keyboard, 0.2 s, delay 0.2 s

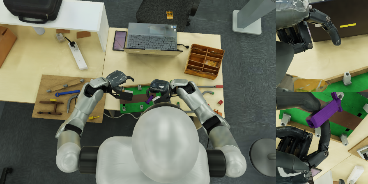R 69 1152 363, -46 80 -38, -83 -23 51, 15, tips 29 113 123, 18 135 132, 2 107 74, -19 110 78, -39 109 74. L -51 1115 419, 41 91 -9, -46 12 -88, 59, tips 55 -100 121, 64 -166 128, 28 -105 67, 7 -114 72, -12 -119 68. Camera 1323, 0 94 33, 100 0 0

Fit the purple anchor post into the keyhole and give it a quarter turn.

R> d11 f14 i6 q5 l4 x15 L> d4 f12 w4 k10 q5 l4 x2
